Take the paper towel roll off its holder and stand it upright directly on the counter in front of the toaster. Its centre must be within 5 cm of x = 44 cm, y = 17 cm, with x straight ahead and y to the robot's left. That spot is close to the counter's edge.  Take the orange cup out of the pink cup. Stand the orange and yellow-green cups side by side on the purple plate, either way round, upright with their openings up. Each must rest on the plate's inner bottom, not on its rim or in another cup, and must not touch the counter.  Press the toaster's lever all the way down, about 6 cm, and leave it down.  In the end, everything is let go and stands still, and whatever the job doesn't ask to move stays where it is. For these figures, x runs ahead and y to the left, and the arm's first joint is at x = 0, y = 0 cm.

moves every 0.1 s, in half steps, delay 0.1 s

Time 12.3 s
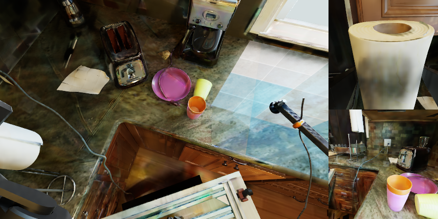C566 R413560269413518545546499589075

R494534539500508502490
R493548548500510502490
R496558557500512502490
R501570564500514500490
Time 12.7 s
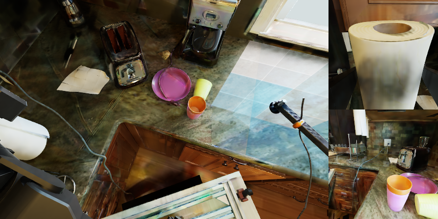C566 R412568277415517550550499586075

R508580570500514500490
R516588570500516502490
R526596567500516502490
R535598562500516502490
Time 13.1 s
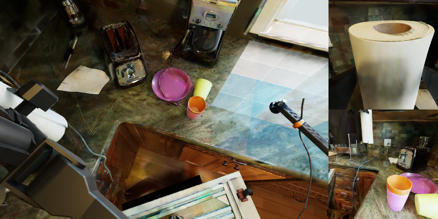C566 R414585291421517559559500581075

R543602556500516502490
R550602549502516500490
R556598540502516500490
R559592532500514502490
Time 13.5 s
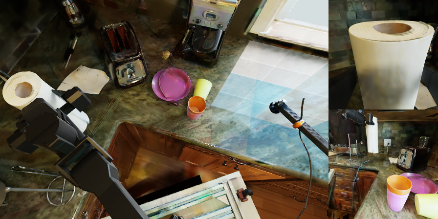C566 R423606301428516567568500573075

R560584524500514502490
R557574516500512502490
R552562509500510500490
R543548504500508500490
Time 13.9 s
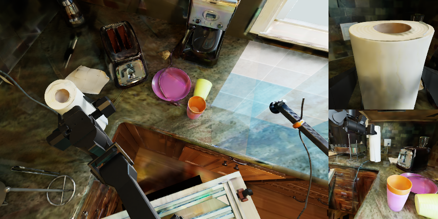C566 R435622306434516574574500567075

R533534501502506500490
R520518499
R508506501
hold
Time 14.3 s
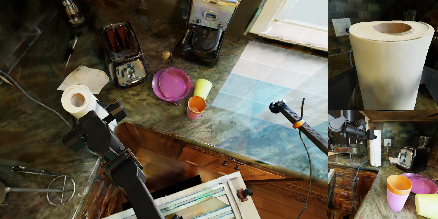C566 R441628306437515576577500564075

hold
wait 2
R500504500
R500506500
R502510500
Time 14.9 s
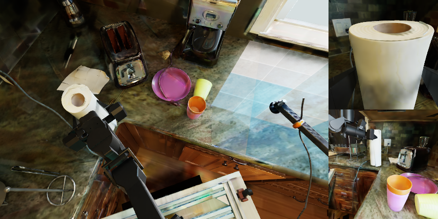C566 R441628306437515576577500564075

R502512500498502500490
R500510500
R498512500
R500510500
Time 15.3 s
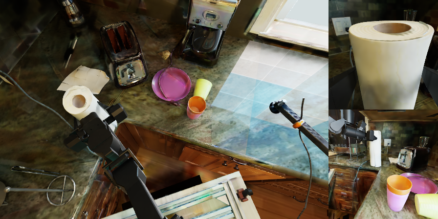C566 R441630306437515576577500564075

R500512500
R502512500
R502512500
R502512500
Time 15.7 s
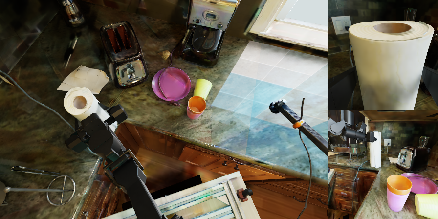C566 R441632306437515576577500564075

R500506500
R500504500
R500504500
R500504500
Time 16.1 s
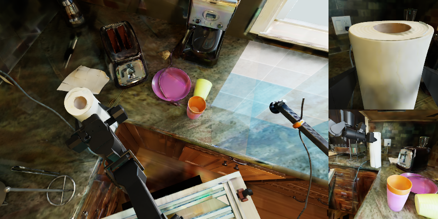C566 R441633306437514576577500564075

R500504500
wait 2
R500502498498500498514
R502502498498500500512
R509500491500500500509
R516498482
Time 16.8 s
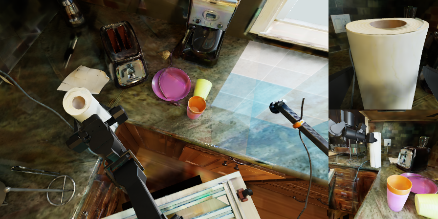C566 R441633305437516576577501564087

R519496477
R516496482
R514490484
R512482482
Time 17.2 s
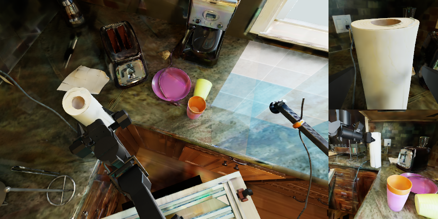C566 R444633302437515576577501564086

R514478482
R514478482
R514478482
R508486489
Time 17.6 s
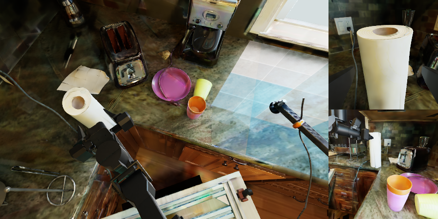C566 R447629298437515576577501564086

R507482491
R508476489
R509474491
R505486495
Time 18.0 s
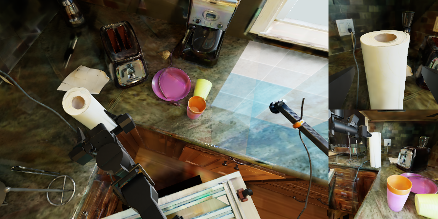C566 R449625296437515576577501564086

R502494498
hold
hold
hold
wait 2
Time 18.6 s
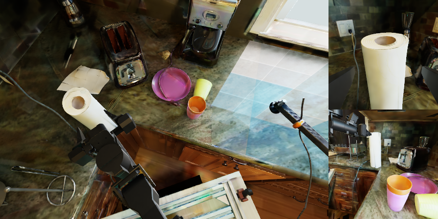C566 R449624296437515576577501564086

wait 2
R514506512498504498500
R554524537491518491500
R600542560484532486500
R627550565478538487500
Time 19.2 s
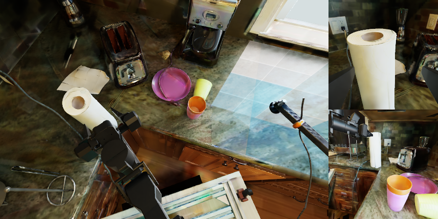C566 R456627300444520580582500557086

R625548553478538489500
R587534532485526492500
R536512511495510497500
R506502501
